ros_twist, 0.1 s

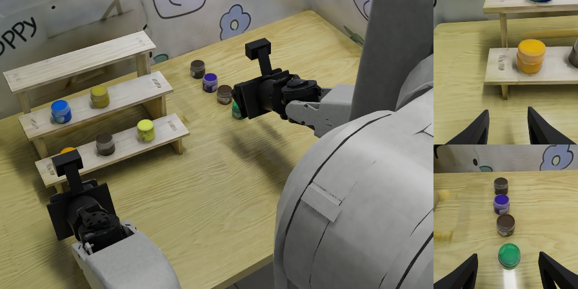R 606 -237 98, 85 -18 -50, -20 -98 0, 58. L 617 172 71, 89 -18 -42, -20 -98 -1, 35. Base. Camera -100 436 909, 54 -46 -71, -64 -77 0

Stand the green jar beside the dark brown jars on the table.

finished: true
